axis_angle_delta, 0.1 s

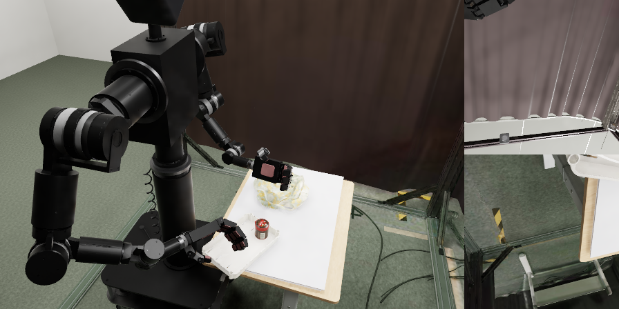R 335 -250 136, 7 49 -87, 95 22 21, 88, tips -31 89 162, 5 182 204, 0 206 180, 2 226 150. L 449 165 307, 42 -13 90, -57 73 37, 88, tips -28 -96 159, 0 -189 194, -4 -211 167, -4 -230 138. Base. Camera 638 -1114 1244, -23 79 -56, 96 27 0

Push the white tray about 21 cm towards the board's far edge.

right position: 0.0 0.0 0.0; rotation: 0.58 0.78 -0.24 0.1; gripper: 8.8; thumb: 0.0 0.0 0.0; index: 0.1 0.0 0.0; middle: 0.1 0.1 0.0; ring: 0.0 0.0 0.0
left position: 0.0 0.0 0.0; rotation: -0.79 0.58 0.22 0.1; gripper: 8.8; thumb: 0.0 0.0 -0.1; index: 0.0 0.0 0.0; middle: 0.0 0.0 0.0; ring: 0.1 0.0 0.0
base: -0.3 -0.7 -0.5
